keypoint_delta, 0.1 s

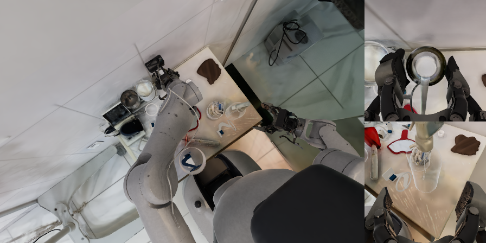R 317 862 124, -89 31 33, 35 0 94, 101. L -87 859 302, -40 71 58, 82 -1 57, 58. Camera 995, 0 99 11, 100 0 0

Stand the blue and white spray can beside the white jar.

R500500500502500504498500496 L500507500479499487517498514
